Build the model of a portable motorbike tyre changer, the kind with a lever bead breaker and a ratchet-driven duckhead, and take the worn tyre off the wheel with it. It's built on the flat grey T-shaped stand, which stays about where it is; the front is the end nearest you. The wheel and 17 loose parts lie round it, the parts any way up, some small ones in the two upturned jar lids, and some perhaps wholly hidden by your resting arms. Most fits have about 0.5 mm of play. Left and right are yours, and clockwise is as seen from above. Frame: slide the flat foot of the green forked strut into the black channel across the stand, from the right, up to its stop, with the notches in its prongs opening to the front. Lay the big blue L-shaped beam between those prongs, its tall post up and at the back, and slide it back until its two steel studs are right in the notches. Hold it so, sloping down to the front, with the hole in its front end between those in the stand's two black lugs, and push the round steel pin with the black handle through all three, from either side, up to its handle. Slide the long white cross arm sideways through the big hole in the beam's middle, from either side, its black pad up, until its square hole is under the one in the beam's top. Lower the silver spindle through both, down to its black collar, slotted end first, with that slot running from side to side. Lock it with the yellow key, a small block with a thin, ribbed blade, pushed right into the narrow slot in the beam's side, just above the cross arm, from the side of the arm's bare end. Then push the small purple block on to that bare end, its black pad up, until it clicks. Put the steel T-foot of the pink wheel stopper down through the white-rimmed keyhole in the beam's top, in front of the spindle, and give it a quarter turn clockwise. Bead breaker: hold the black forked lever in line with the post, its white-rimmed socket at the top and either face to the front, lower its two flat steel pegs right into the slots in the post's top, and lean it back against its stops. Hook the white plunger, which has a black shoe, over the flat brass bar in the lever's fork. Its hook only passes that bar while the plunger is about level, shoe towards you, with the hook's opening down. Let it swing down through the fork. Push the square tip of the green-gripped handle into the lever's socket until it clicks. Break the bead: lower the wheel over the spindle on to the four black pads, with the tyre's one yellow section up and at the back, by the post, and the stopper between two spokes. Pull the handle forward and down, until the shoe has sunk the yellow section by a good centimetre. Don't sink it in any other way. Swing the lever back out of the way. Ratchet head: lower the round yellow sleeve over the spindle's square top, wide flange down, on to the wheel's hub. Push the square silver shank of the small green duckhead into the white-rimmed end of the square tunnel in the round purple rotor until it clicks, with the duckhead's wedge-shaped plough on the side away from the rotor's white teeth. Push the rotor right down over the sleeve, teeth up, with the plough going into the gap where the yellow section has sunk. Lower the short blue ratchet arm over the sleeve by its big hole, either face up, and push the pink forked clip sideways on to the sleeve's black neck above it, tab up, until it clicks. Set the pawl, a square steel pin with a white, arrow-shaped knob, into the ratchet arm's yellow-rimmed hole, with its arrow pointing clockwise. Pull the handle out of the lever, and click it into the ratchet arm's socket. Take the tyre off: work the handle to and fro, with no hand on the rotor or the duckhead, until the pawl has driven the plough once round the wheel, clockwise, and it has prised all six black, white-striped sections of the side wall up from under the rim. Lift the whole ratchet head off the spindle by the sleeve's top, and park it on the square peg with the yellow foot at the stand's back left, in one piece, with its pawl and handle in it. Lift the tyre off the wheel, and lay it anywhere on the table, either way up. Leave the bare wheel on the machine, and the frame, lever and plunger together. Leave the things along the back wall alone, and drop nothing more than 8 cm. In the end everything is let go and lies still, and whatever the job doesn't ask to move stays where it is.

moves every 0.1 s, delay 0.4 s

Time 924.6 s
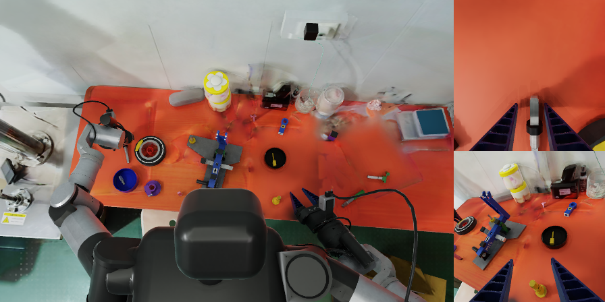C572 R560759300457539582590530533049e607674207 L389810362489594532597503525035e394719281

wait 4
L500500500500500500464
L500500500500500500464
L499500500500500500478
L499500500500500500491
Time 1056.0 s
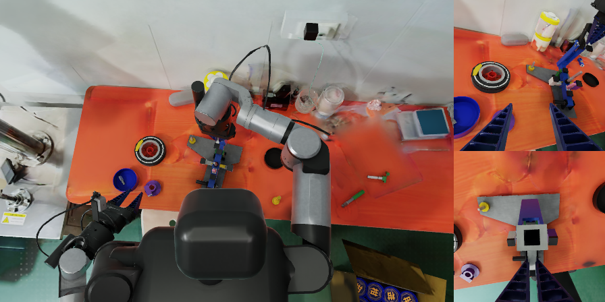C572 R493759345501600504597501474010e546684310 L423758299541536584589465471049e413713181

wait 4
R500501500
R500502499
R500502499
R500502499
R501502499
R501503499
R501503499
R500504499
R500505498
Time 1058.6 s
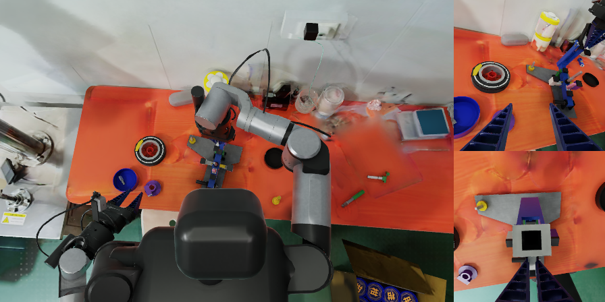C572 R493763344501600506597500474010e547685310 L423758299541536584589465471049e413713181

R501503500509499497492
R501503501509499497492
R501504502511500497492
R501504501509499497492
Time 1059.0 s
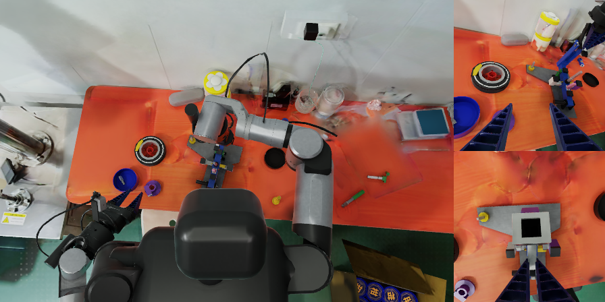C572 R493764345505598520596500473010e549684310 L423758299541536584589465471049e413713181

R500502499504499498492
hold
hold
hold
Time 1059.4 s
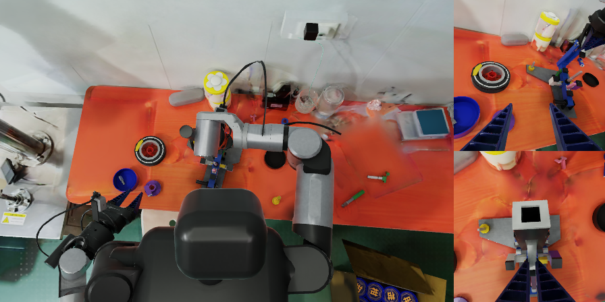C572 R493765346509593535596500473010e549684310 L423758299541536584589465471049e413713181

hold
R500501499500499500517
R500500499500500500517
R501500500500500500513
hold
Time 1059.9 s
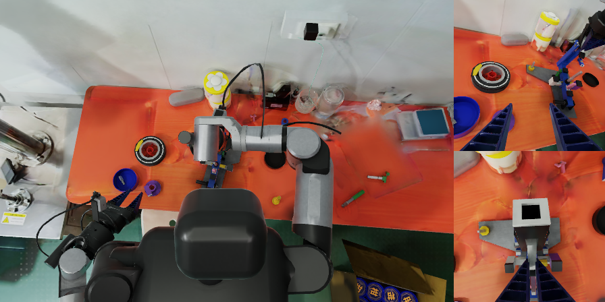C572 R493766346510592537596500474010e548684310 L423758299541536584589465471049e413713181

hold
hold
hold
hold
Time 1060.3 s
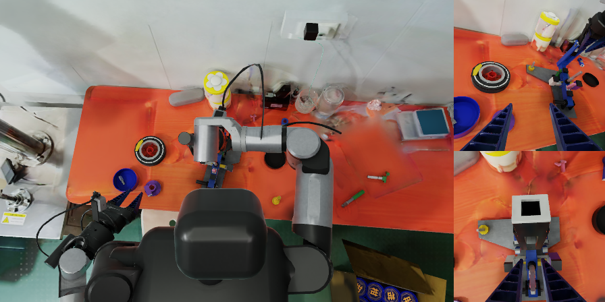C572 R494766345510593537597500474025e548684310 L423758299541536584589465471049e413713181

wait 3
R498486495500500500512
R497473490500500500512
R506464489501500501507
R519464488
R532466488
R537468488
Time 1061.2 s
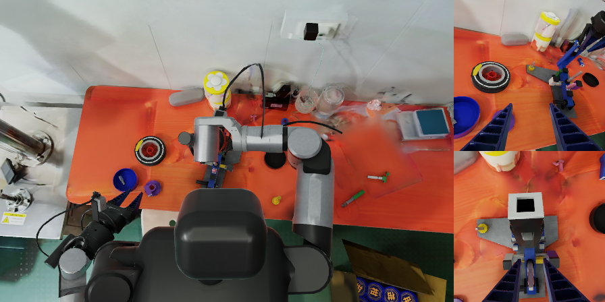C572 R494763344510593536597499474033e550682310 L423758299541536584589465471049e413713181

R523482493
R505494498
hold
hold
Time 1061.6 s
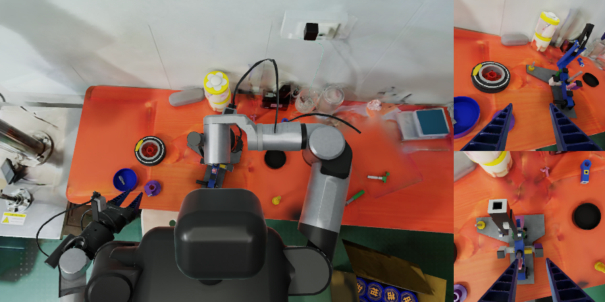C572 R503749339510593536596500473037e559674309 L423758299541536584589465471049e413713181

hold
Re500500500
R499502500499503502500e502504500
R499505500498508505500e506508500
R501508500497513508500e509513499
R502510502496517510500e513517498
R503512503495521512500e515521497
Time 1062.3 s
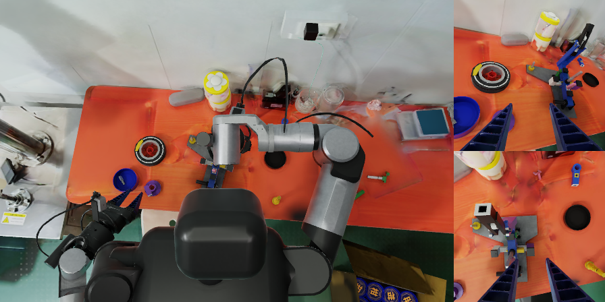C572 R507746338509593537596501473037e564673307 L423758299541536584589465471049e413713181

R504514504495525513500e517524495
R507516505494528514500e519526493
R511518506493531514500e521528490
R517519507492535514500e522530487
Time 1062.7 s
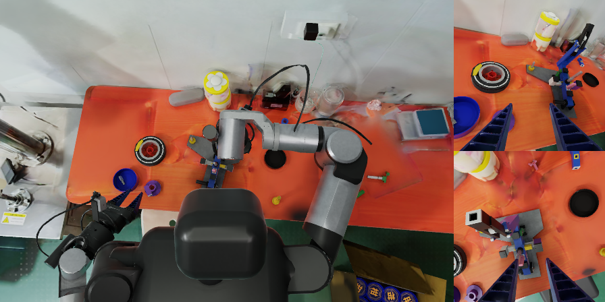C572 R507749338505595531588510454037e568678307 L423758299541536584589465471049e413713181

R521521507491538514500e524531484
R527524508490541514500e525531481
R533526508490543513500e525530477
R540528507489545511500e525529474
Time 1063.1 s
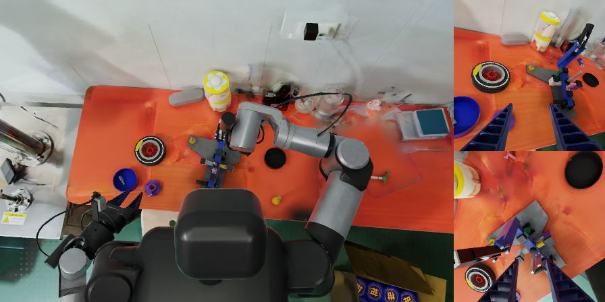C572 R510756340496597522558520421037e576688304 L423758299541536584589465471049e413713181

R547530505489546510500e524527471
R554532502489547509500e525524467
R560533497488548507500e524522465
R566533493488548505500e522519464
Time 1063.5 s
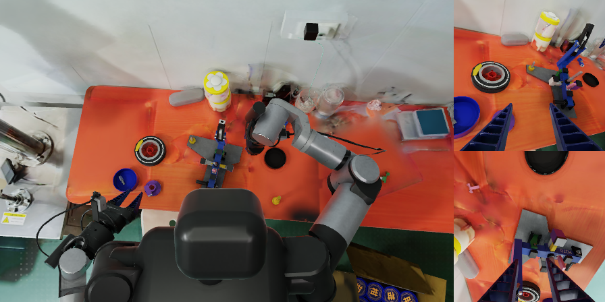C572 R521765344488598513498513401037e585701296 L423758299541536584589465471049e413713181

R570533488489548504500e521515462
R574533482490548502500e520511460
R576531476490546501500e518508461
R576527471491544499500e516505462
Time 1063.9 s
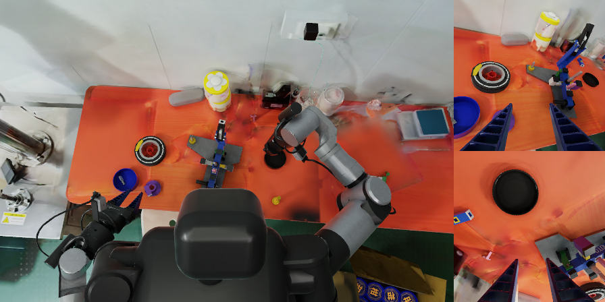C572 R542777344483598508434494425037e595710283 L423758299541536584589465471049e413713181

R577524467491543498500e514501463
R573520464492541497500e512498465
R571516461493538496500e511496467
R566512460494534495500e509495469
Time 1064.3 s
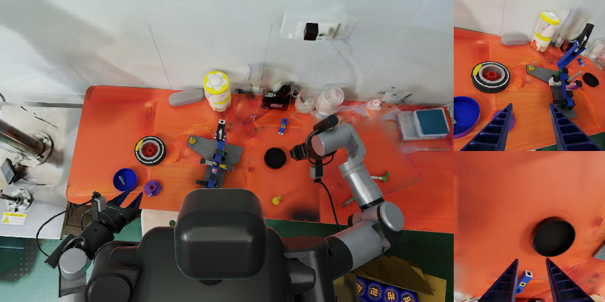C572 R572790337484599505402485485037e603714267 L423758299541536584589465471049e413713181

R561509461495531495500e508493472
R554506463496528495500e506493476
R548503465497524495500e505493479
R540501470497520495500e504493482
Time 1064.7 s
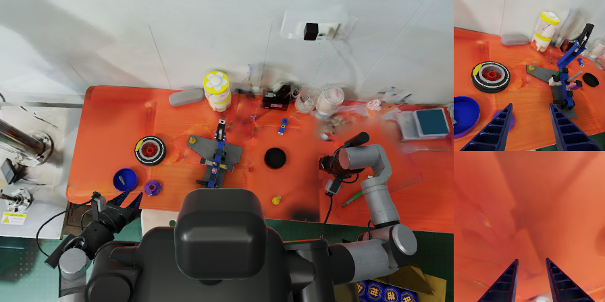C572 R601797324491600502410490543037e608714254 L423758299541536584589465471049e413713181

R532499475498516496500e503494487
R523499482499511497500e502495490
R514499488499507498500e501497494
R506500494499503499500e501498499
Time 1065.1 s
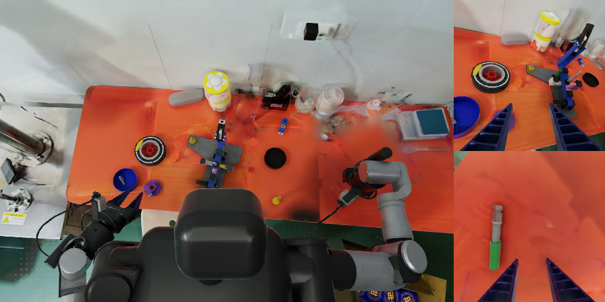C572 R622799310498600500432499574037e610711244 L423758299541536584589465471049e413713181

R503500497
R502501498
R501501498
hold
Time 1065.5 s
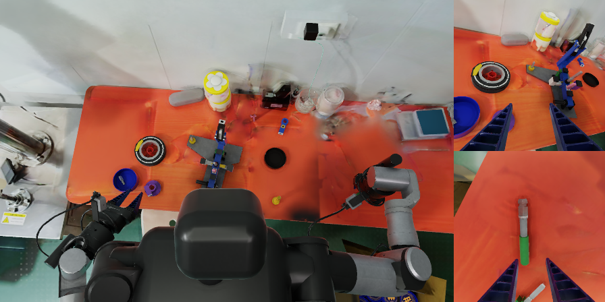C572 R629799304501600499443502582037e611710241 L423758299541536584589465471049e413713181

hold
hold
R501505498501500500500
R502509497502500501500
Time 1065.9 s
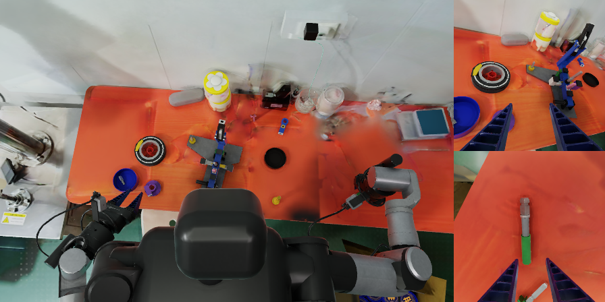C572 R630799304501600498444502583037e611710241 L423758299541536584589465471049e413713181

R502511494502501502500
R502509495
R502508496502501501500
R501507497
R501507496501501501500e495510495
R501506497502501502500e495510496
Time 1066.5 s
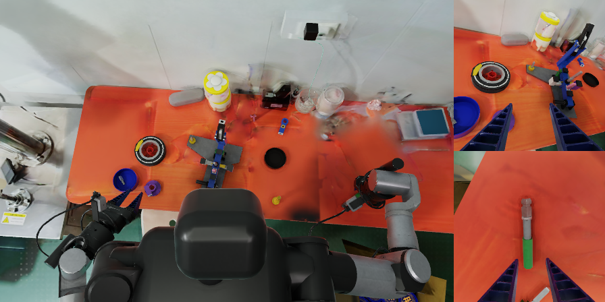C572 R631802303500600501444499583037e611711239 L423758299541536584589465471049e413713181

R501506498
R502504498
R500504499
R500505500
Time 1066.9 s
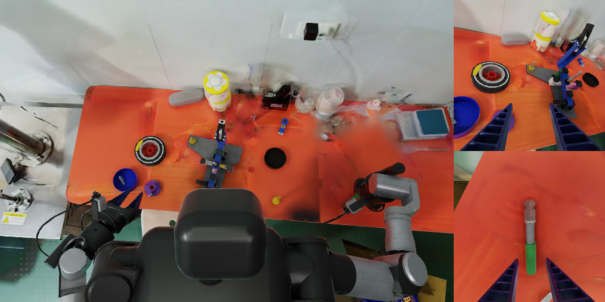C572 R631805302499600503444497583037e609713238 L423758299541536584589465471049e413713181

R499506500
R499505500
R499505500
R500506500
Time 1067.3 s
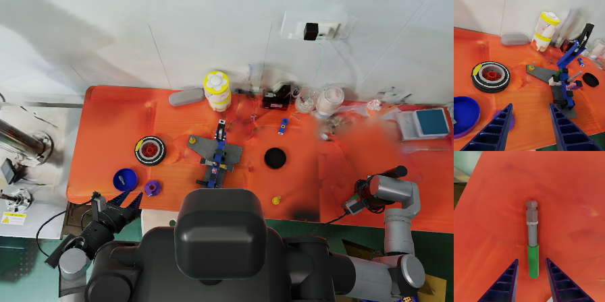C572 R632806302498600504445495583037e609714237 L423758299541536584589465471049e413713181

R499506500
R499506501
R499505501
R499503500
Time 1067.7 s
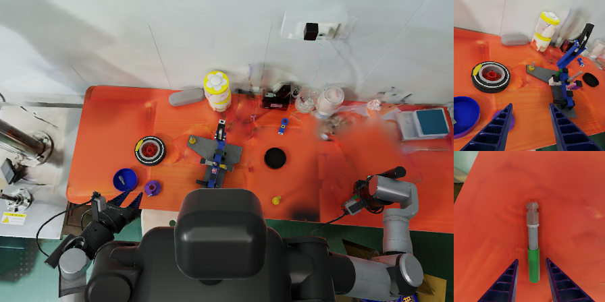C572 R631808301498600504445495583037e608715237 L423758299541536584589465471049e413713181

hold
hold
hold
hold
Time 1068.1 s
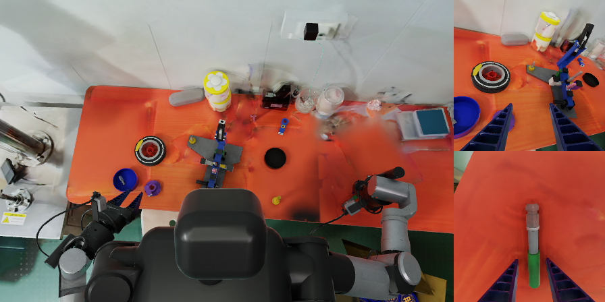C572 R631810302498600504445495583037e608716238 L423758299541536584589465471049e413713181

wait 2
R500501500500500500463
R500501500500500500463
R500500500500500500478
R500500500500500500486
R500500500500500500487
R500500500500500500487
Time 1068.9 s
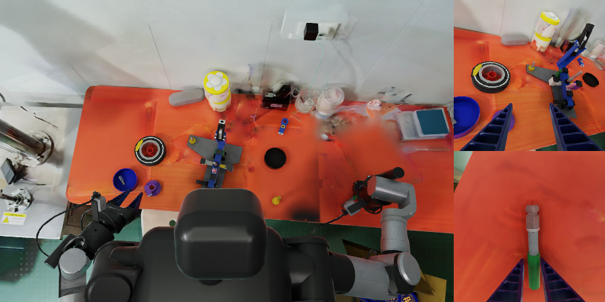C572 R631810302498600504445495583019e608717238 L423758299541536584589465471049e413713181

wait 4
R500485500
R500470500
R503477501
R502492500
hold
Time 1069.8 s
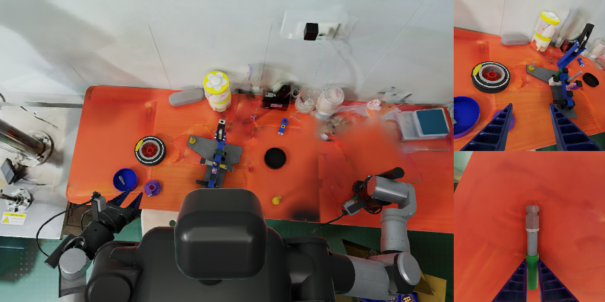C572 R631810301497600504445495583015e608716238 L423758299541536584589465471049e413713181

hold
hold
R495501506502497500490e499502500
R479504526506491499490e495510504
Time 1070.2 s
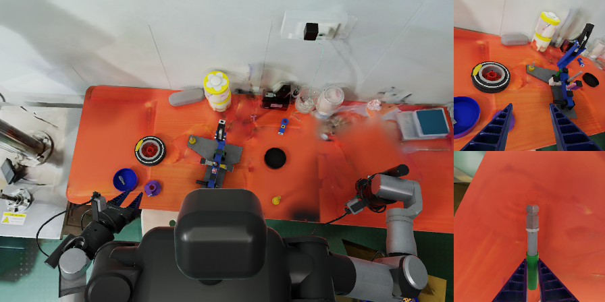C572 R631803302498600504445495583015e609713237 L423758299541536584589465471049e413713181

R454507553511482498490e490521511
R424501581519473497490e484528518
R396485600526468497490e479533524
R369462609533464498490e473534530
R413469567521477499490e483520520
R402451560524477500490e480518523
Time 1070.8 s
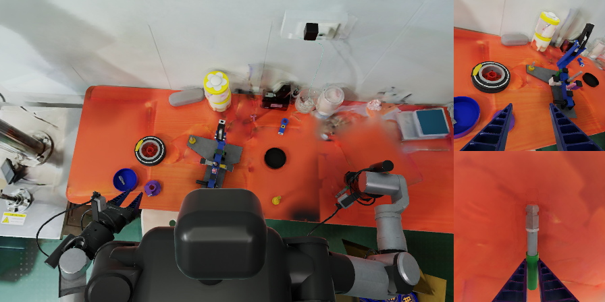C572 R619805316499599516430488571015e606718239 L423758299541536584589465471049e413713181

R366417571536470499490e470523531
R392432549527478503490e477516524
R403423529526481502490e478512522
R382394522535477502490e471513528
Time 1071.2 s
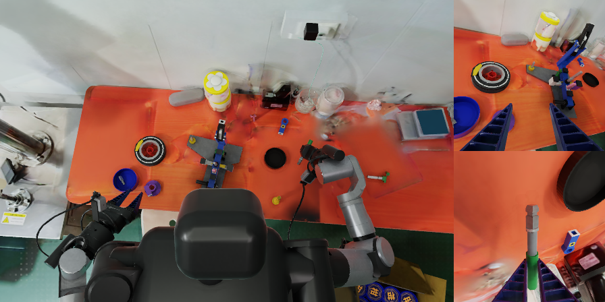C572 R578793351489587548409473530015e598729249 L423758299541536584589465471049e413713181

R408417512526482504490e479509521
R434431497521487503490e483505516
R433425491523488503490e481505517
R441433488519489505490e483504515
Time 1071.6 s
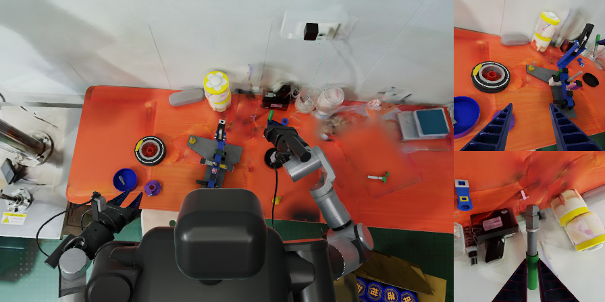C572 R532760370468559574406469485015e588736258 L423758299541536584589465471049e413713181

R478476493507495502490e493501506
R496495498
R499499500
hold
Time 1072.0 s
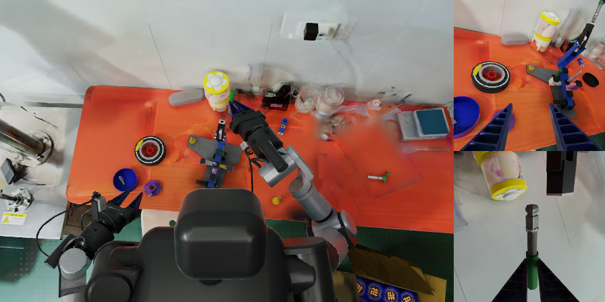C572 R502729369450530581414474457015e580739265 L423758299541536584589465471049e413713181

hold
R499501499
R499503498
R499505498499500500490
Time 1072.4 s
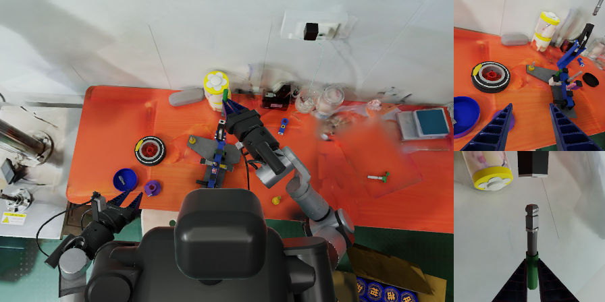C572 R499725368447527581415475453015e578739266 L423758299541536584589465471049e413713181

R499505497
R499505497
R498506497
R498505497499499500490
R499505497
R500505498
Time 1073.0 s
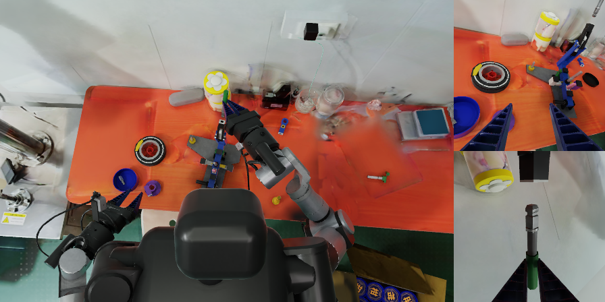C572 R499726367448527581415475454015e578740266 L423758299541536584589465471049e413713181

R499504498
R499503499
hold
hold
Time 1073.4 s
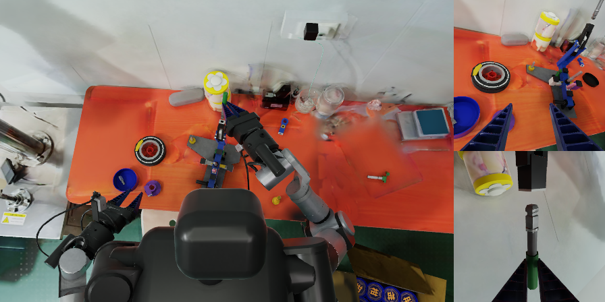C572 R498728366447528580416474453015e579740265 L423758299541536584589465471049e413713181

R499503499
R499505498
R499505498
R500503499
hold
